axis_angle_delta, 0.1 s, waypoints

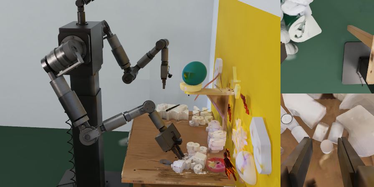R 572 -353 25, 58 -21 -79, -35 -94 0, 23. L 456 410 141, 1 -4 -100, -2 -100 4, 80. Camera 522 -1838 896, -10 93 -34, 99 10 0

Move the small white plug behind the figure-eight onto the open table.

right position: 0.0 0.0 -0.5; rotation: -0.83 0.53 -0.19 0.3; gripper: 1.7
left position: 0.0 0.0 0.0; rotation: 0.29 0.96 -0.04 0.1
